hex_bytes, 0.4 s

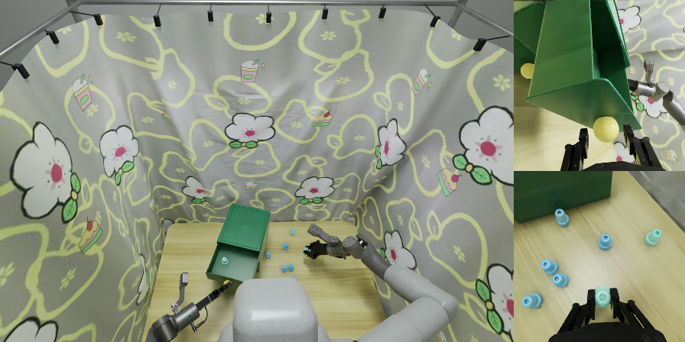R 246 1149 565, -58 74 33, 50 0 87, 18. L -108 1065 367, 74 21 64, 34 -94 -8, 45. Camera 1257, 1 73 68, 100 -1 0

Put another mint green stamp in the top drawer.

9FF6267847E87E6806FFF8008008008008008005BF
